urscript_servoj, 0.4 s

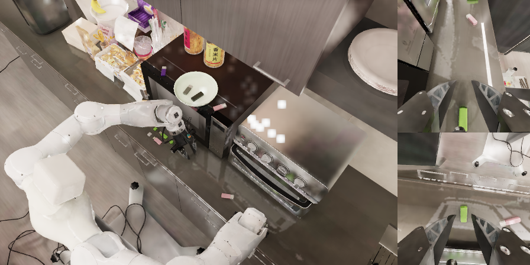R joints 46 -32 -79 -81 -73 -40 -13, 472 -457 42, 30 4 -95, -16 99 -1, 33. L joints 8 -75 -2 -56 -34 34 -61, 527 -60 40, 1 -50 -87, -100 -3 1, 32. Camera 123 -486 1242, 37 35 -86, 69 -72 0
servoj([0.8090, -0.5562, -1.3866, -1.4159, -1.2725, -0.6906, -0.2301]) # right
rq_move(146) # right
servoj([0.1478, -1.3052, -0.0371, -0.9809, -0.5921, 0.5897, -1.0660]) # left
rq_move(148) # left

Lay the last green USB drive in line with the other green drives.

servoj([0.7196, -0.5777, -1.3544, -1.3816, -1.2496, -0.6453, -0.2249]) # right
rq_move(143) # right
rq_move(145) # left
